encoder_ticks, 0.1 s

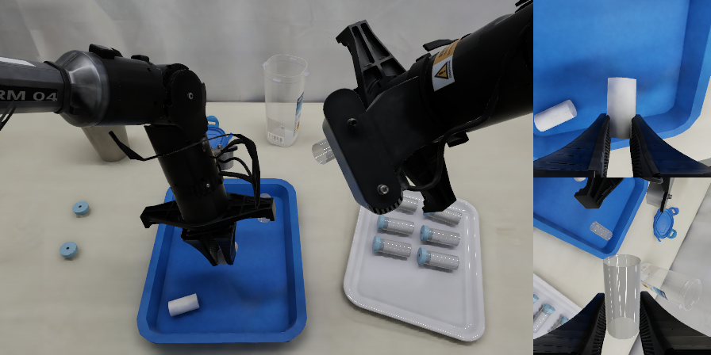R joints 34 75 -63 -2 44 -89, 293 -96 269, 51 35 -78, 64 46 62, 22. L joints -33 114 -79 -19 63 -19, 272 42 91, -21 -19 -96, -7 -98 21, 14. Camera 19 -16 506, 68 0 -73, 1 -100 1
2440,2902,1327,2022,2552,1031,22,1670,3350,1148,1831,2769,1828,14

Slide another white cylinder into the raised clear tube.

2441,2904,1339,2022,2538,1034,0,1693,3305,1191,1732,2774,2011,11
